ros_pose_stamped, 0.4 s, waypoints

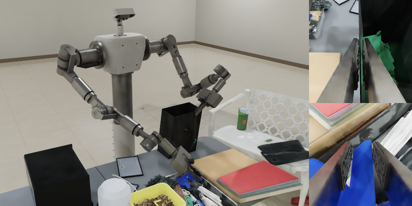R 764 -75 83, 62 40 -68, 55 -83 2, 25. L 480 227 285, -16 -73 -67, -98 21 1, 3. Camera 1660 -1196 1020, -70 63 -34, 67 74 0
right_pose: {position: {x: 0.7641, y: -0.0746, z: 0.0826}, orientation: {x: -0.876, y: -0.268, z: -0.385, w: 0.109}}
right_gripper: {position: 0.0251}
left_pose: {position: {x: 0.4800, y: 0.2273, z: 0.2850}, orientation: {x: 0.575, y: -0.709, z: 0.252, w: 0.320}}
left_gripper: {position: 0.0031}

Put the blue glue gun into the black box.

right_pose: {position: {x: 0.7441, y: -0.0635, z: 0.1801}, orientation: {x: -0.875, y: -0.269, z: -0.388, w: 0.107}}
right_gripper: {position: 0.0000}
left_pose: {position: {x: 0.4802, y: 0.2273, z: 0.2849}, orientation: {x: 0.575, y: -0.709, z: 0.252, w: 0.321}}
left_gripper: {position: 0.0000}
